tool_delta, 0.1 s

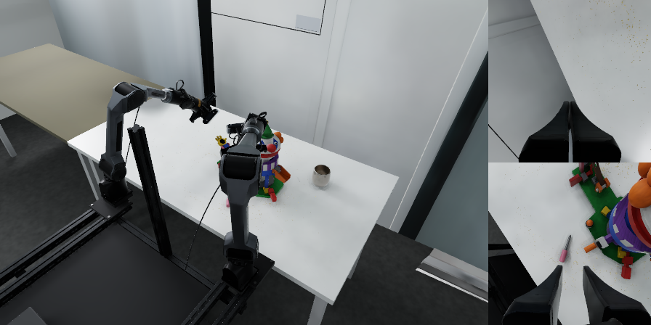R -12 739 909, -21 93 30, 95 12 30, 22. L -148 784 1332, 43 63 65, -66 71 -25, 0. Camera 948, 0 63 77, 100 -1 0

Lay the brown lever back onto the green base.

R500500500500500500500 L532508494479509487500
